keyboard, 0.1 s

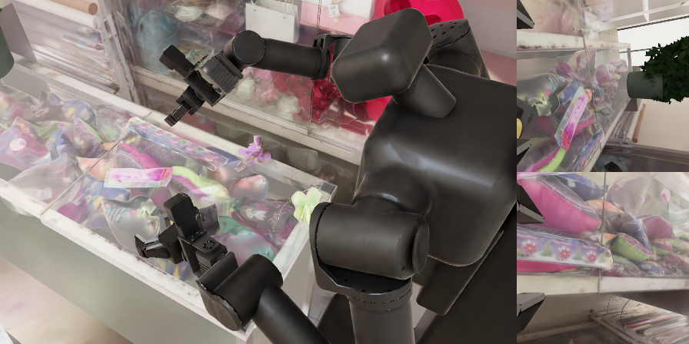R -221 816 942, -59 77 24, 40 1 92, 76. L -221 811 579, -67 30 68, 72 3 69, 107. Camera 914, 0 75 67, 100 0 0

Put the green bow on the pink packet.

R> d14 r3 w1 q2 j1 z4 L> d13 r1 w3 k1 e3
